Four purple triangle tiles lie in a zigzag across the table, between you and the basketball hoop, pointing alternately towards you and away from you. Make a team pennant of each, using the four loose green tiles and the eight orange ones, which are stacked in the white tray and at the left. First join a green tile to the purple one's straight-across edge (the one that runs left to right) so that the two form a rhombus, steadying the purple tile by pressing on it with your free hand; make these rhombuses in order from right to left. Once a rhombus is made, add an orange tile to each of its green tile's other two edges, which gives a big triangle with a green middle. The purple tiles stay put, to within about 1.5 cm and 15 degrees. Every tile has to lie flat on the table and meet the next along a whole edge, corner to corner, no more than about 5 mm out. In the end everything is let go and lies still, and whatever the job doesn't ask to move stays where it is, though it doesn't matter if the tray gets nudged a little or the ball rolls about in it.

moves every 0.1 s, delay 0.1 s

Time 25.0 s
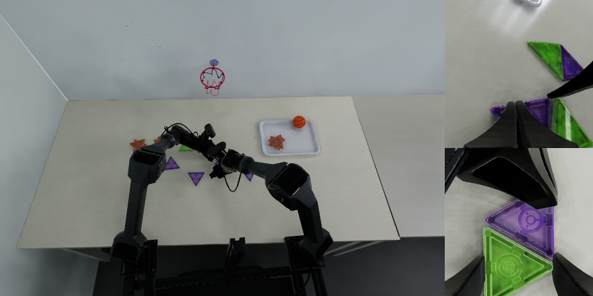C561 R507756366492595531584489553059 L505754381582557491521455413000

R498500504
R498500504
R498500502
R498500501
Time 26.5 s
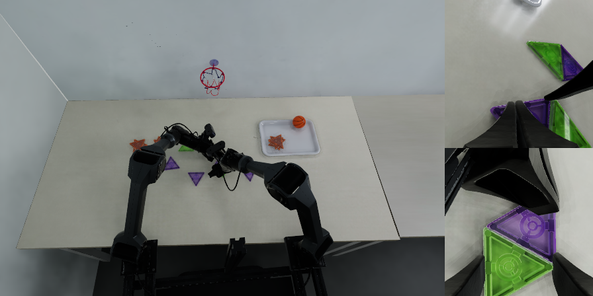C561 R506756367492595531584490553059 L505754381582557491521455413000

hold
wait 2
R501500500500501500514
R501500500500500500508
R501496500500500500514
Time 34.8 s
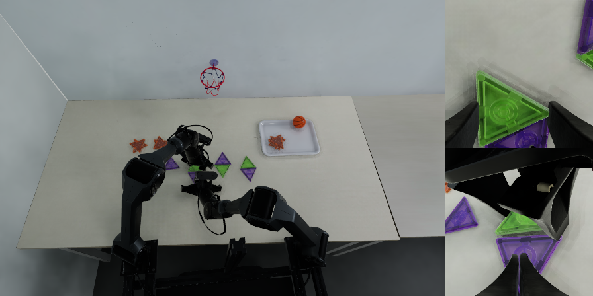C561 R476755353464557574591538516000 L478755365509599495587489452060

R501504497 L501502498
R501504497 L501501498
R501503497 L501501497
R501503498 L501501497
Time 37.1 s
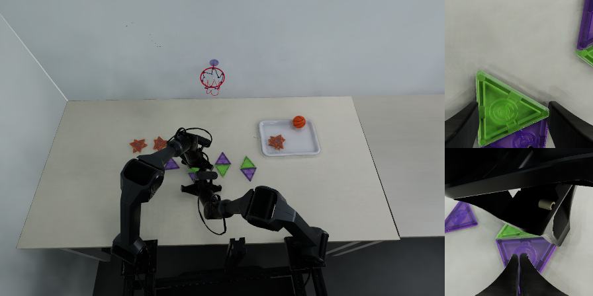C561 R476755353463557574591538516000 L478756364511599497588489454060

L498501498
L498502498
L498501498
L498501498
L498501499
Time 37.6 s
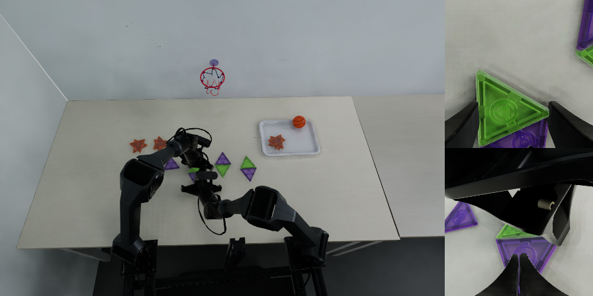C561 R476755353463557574591538516000 L478756364511599497588489454060

L498501498
L499501498
L499501498
L499501498
L499501499
hold
L499501499
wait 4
L500501499499500500514
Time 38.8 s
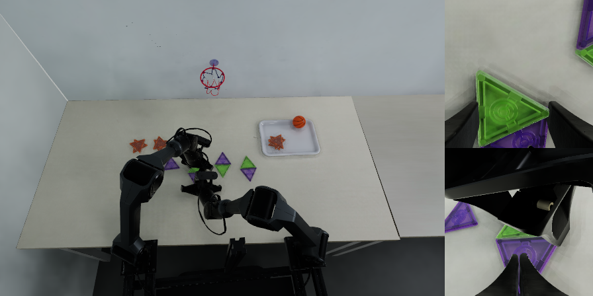C561 R476755353463557574591538516000 L478756364511599497588489453060

L499501499499500500507
hold
L499501502
L500501502
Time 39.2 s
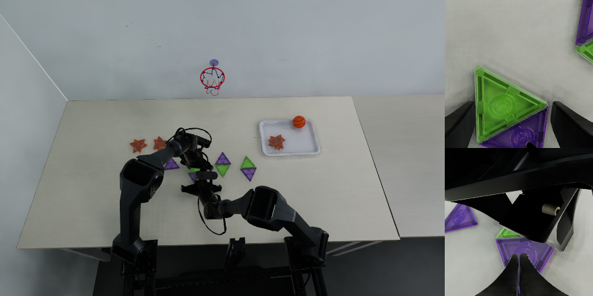C561 R476755353463557574591538516000 L478756363511599496588488454067

L501501502
hold
L500499501501500500510
L500496501501500500510
R500501500 L499489501500500500506
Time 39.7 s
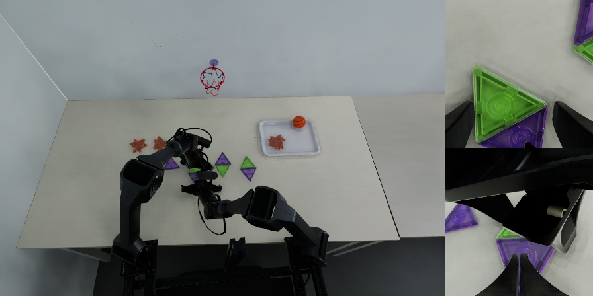C561 R476755353463557574591538516000 L478756363511599496588488454073

R499501501 L498483502
L497479503
L498475507503499499500
R498498502501500500500 L487477512507498496500
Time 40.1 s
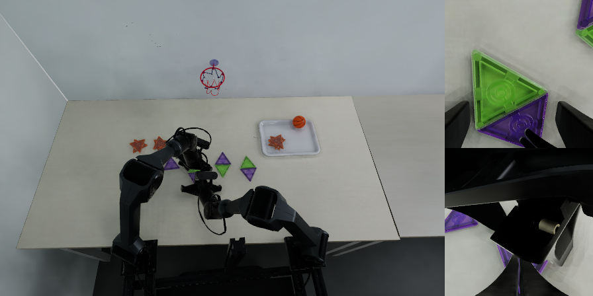C561 R476755353463557574591538516000 L476755360509599490588487454076

R498496503502500501500 L475480516509497494500
R497493504503501501500 L457485518512495492500
R496490505504501502500 L447488520514494491500
R495484508506501503500 L438489523518493492500
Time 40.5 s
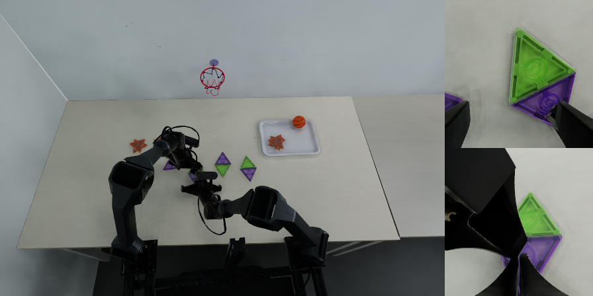C561 R476755353463557574591537517000 L465752360513599493590485458076

R494478511507501504500 L433488525521492493500
R494472513509502505500 L430488526524491496500
R492467514510502505500 L428488526525491499500
R492465513510502505500 L433489526524492503500
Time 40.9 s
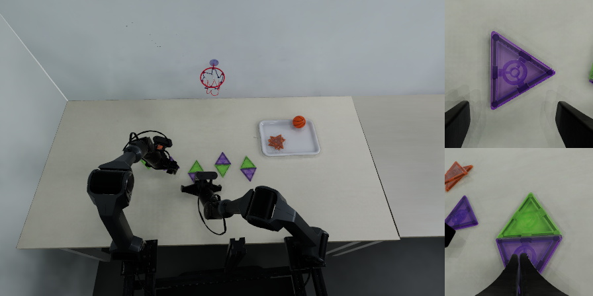C561 R476755353463557574591537517000 L442753362519598510593485465076

R493463513510502505500 L437490525522493506500
R492462514508501506500 L451491522518495506500
R491462515507501506500 L462492519515496506500
R486465518501496504500 L477491517512498505500
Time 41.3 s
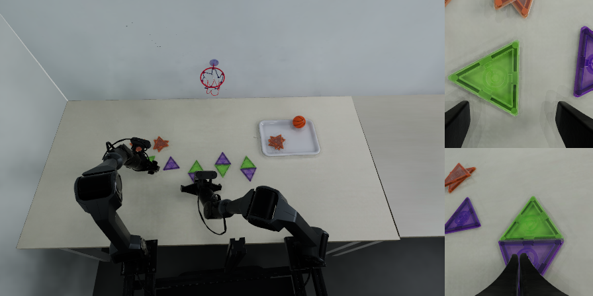C561 R476753353463556574591536519000 L423754365514595526595494471076

R483469523495491502500 L487491514509499504500
R477469530490483502500 L494490513507499503500
R473468534488476502500 L496490511506499502500
R469468537489467503500 L496490511506499502500
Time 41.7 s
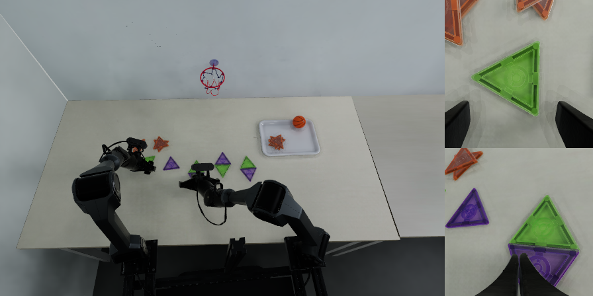C561 R472753356456568559590537525000 L420754366512595530596497471076

R467468539492460504500 L496490511505499502500
R468471539497454507500 L497491510505500502500
R469475538501450510500 L498492508504500501500
R472478536507451514500 L498493506
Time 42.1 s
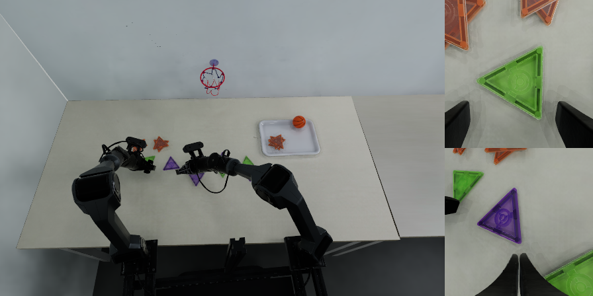C561 R462751364435573520569547555000 L419753367511594533596499472076

R475479533513453516500 L499496504
R481482528518460516500 L500498503
R485484524520468515500 L500499502
R491484520516482511500
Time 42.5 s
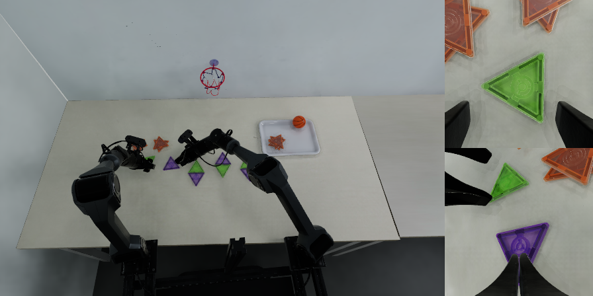C561 R454752371422560484524552582000 L419752369510593535596500471076

R494483517512493507500
R496480516509500504500
R496478517509502503500
R496477518508503503500
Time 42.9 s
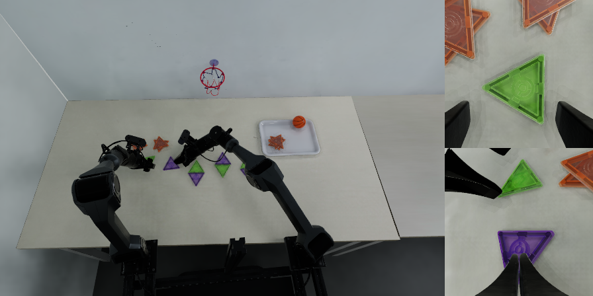C561 R453753371421557476510549586000 L419751369510593535596500471076

R496478518508503503500
R497482515506503503500
R499488512504503502500
R500492509503503501500
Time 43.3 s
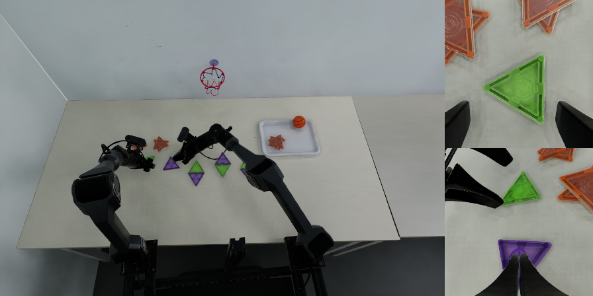C561 R452750373420556479509546588000 L419751369510593535596500471076

R499494506502502501500
R499496503
hold
hold
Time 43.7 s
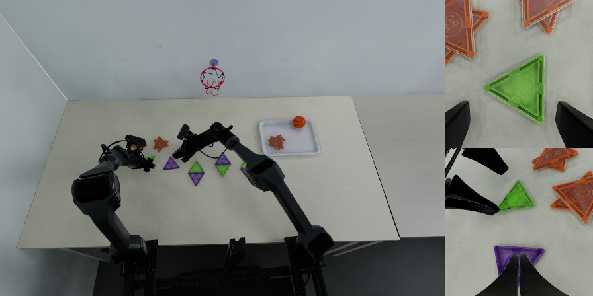C561 R452748375419556482510544589000 L419751369510593535596500471076

hold
R498502499 L501502502
R496503499 L502504505
R492507498 L503509509
R489512497 L505515512
R487517496498500500500 L505516512
R486519494498500500500 L504515510
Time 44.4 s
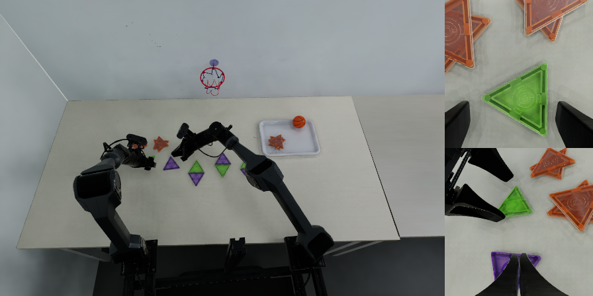C561 R450748377418555483510542590000 L420754372510593535596500472076

R487517493 L503510506
R489514493498500500500 L501506503
R493510494 L501503501
R496508495 L501502501
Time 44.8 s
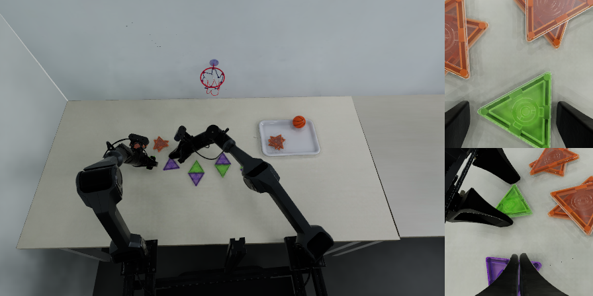C561 R447751376418554483510543590000 L420756374510593535596500472076

R497506496 L501503501
R497505495 L501503501
R497506495 L501502500
R497505496 L500502499
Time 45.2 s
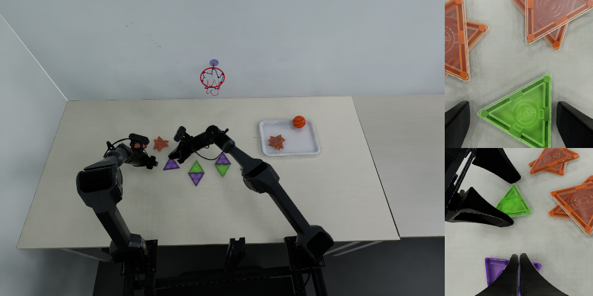C561 R447752376418554483510543590000 L420756374510593535596500472076

R498505496 L500502499
R499502498 L500502499
L500502499
hold
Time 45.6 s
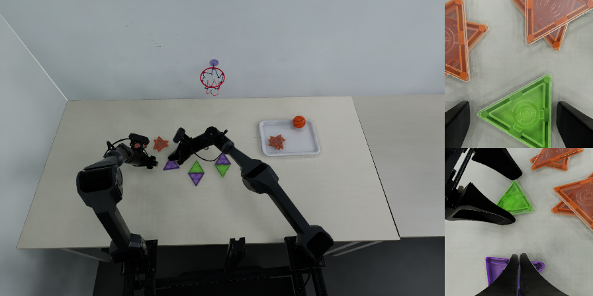C561 R446753375418554483510544589000 L420756374510593535596500472076

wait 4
R500501499 L500501499499500500471
L500501499499500500471
R501504499501499499500 L499501499499499500483
R502506499 L498501498499500500488
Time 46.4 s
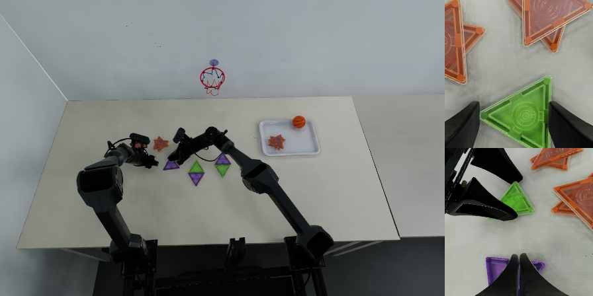C561 R446753375418554482510544589000 L421756374510593535596500471059

R503507499 L498497498499499499494
R503509498501499498500 L499493498499500499494
R503509499 L500485498499500499494
R502506499500499498500 L500478498499500499504
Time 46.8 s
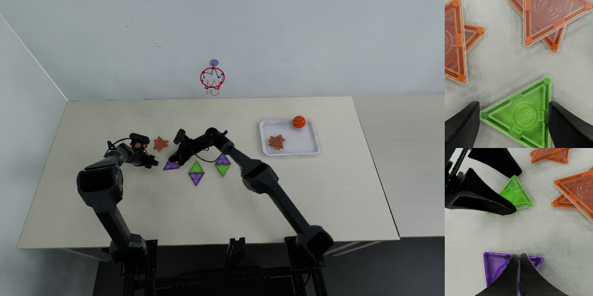C561 R447755374419555482510544589000 L421756374510593535596500471059

R502506500 L502476498
R502505499 L504475499
R502505499 L517480491501500503500
R502505498 L530485484501501505500
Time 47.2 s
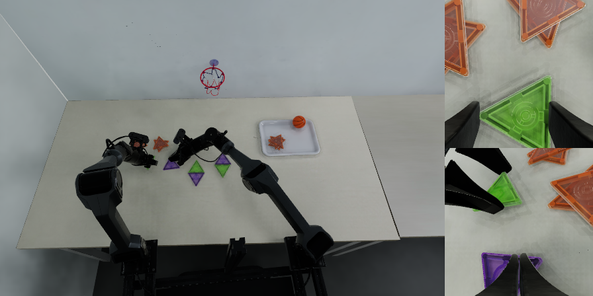C561 R447755375419555483511544589000 L421753373510594533596499472059

R502505498 L547491473502503507500
R502505497 L555496468504503507500
R502505497 L553499470506504505500
R502505498 L548502474508504502500
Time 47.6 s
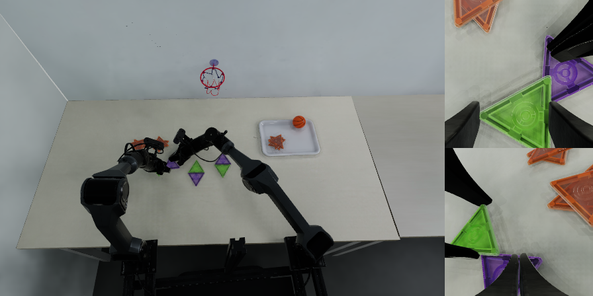C561 R447755375419555483511544589000 L436753364504595531594507467059

R502505498 L532503485507503500500
R501504498 L520504493506501499500
R501504498 L509502500504500499500
R501504498 L504502502503499498500
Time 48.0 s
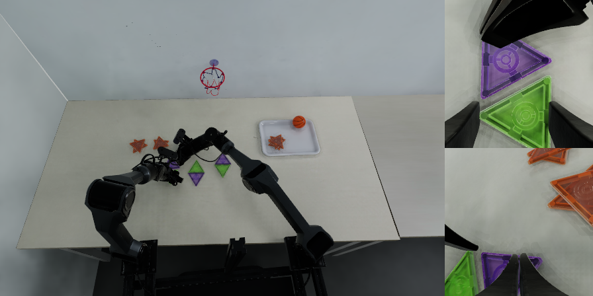C561 R447755375419556483511543589000 L447755358503593536593511464059

R501503499 L502501500
R501503499 L501501498
R501503499 L500501497
R501503499 L500501497
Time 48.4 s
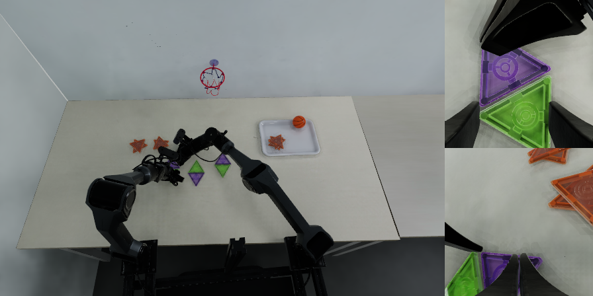C561 R447755375419556482510543589000 L447756360504592538593510465059

R501503499 L500501497
R501502499 L500501496
R500502499 L500501497
R500502499 L500501497
R501502499 L499501497
R501502500 L500501497
L500501497
L500501497
L501501499
L502500500
L503500502
L503500502
L504500503
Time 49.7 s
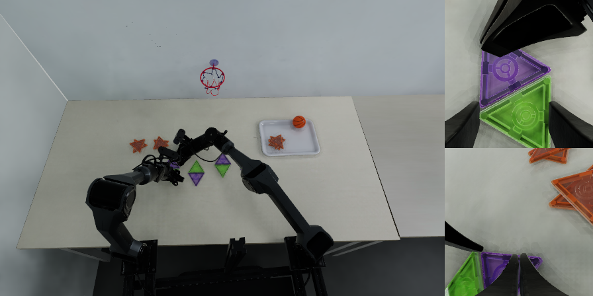C561 R447755375419556482510543590000 L448756360505592539593510465059

L503500502
L502500501
hold
hold
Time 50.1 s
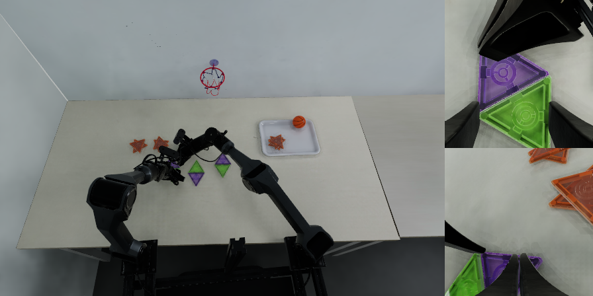C561 R447755375419556482510543590000 L448756361505592539593510465059

L501500500499500501514
L500500500499500501507
R499501500 L500498499499500501513
R499501501501500500500 L500496498499500501508
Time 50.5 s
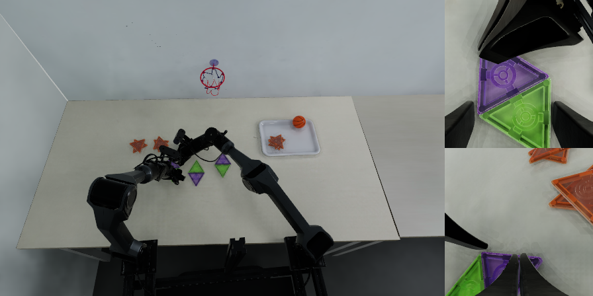C561 R447755375419556482510543590000 L448755361505592539593510465069

R499500501 L499490498499500501506
R499498502 L500484499
R498495503501501502500 L500480500
R497492503501501503500 L501477504
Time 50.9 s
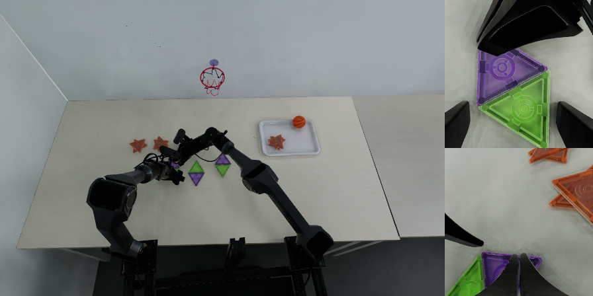C561 R447755375419556482510544589000 L448755359503594535593510465076

R496488503501501503500 L501480506503500499500
R495485504501501504500 L501485506503500499500
R494479504501502506500 L493486504503498499500
R492472505501502507500 L485484503502495500500
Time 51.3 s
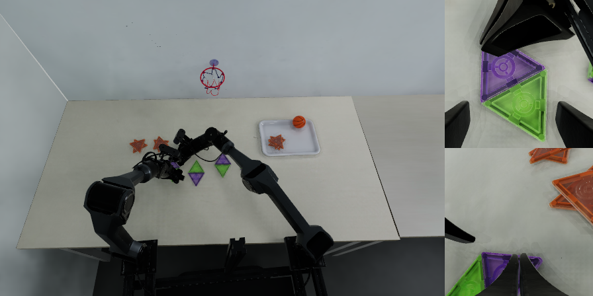C561 R447755375419555482510544589000 L448752359503594534593510464076

R492466505502502507500 L467479501499489501500
R492460506503502507500 L450475499496484502500
R494454506502502506500 L444473506493482502500
R496448506502502505500 L445474513490482501500
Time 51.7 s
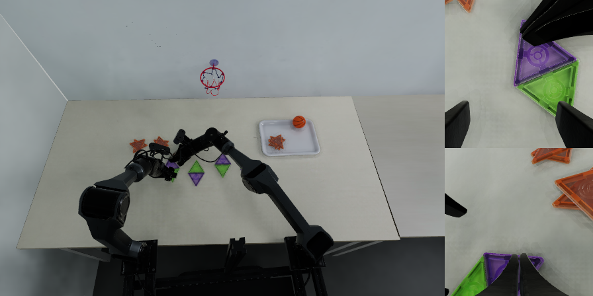C561 R447755374418554481510546588000 L437748358497595530596511475076

R504448506500503502514 L461480527487487500500
R513452509499505499508 L474488536484491498500
R526461512497508494509 L497498548484499497500
R537469515496510491500 L514503556485505496500
